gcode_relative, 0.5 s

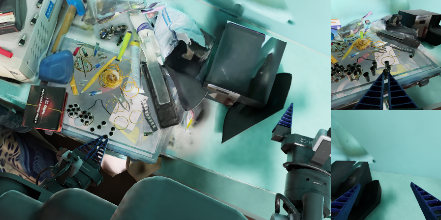R 436 -218 193, 95 15 -26, 15 -99 -1, 103. L 199 205 78, 95 -19 -26, -20 -98 0, 10. Camera 129 7 1084, 19 9 -98, 41 -91 0

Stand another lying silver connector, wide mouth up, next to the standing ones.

T2 G91 G1 X0.4 Y0.2 Z-1.6 A-0.1 B0.0 C0.0 S25.0
